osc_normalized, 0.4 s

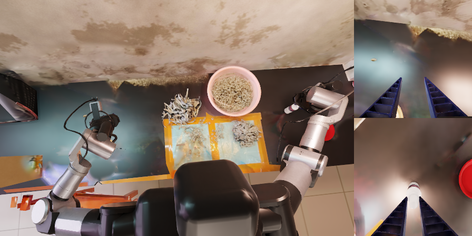R 395 -624 113, 25 -25 -94, -72 -70 -1, 23. L 421 340 187, 63 9 -77, 13 -99 -1, 44. Camera 141 39 1121, 24 -3 -97, -10 -99 0

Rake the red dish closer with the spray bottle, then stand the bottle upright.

[0.005, -0.003, -0.008, 0.000, 0.000, 0.000, 1.00, 0.000, 0.000, 0.000, 0.000, 0.000, 0.000, 0.15]
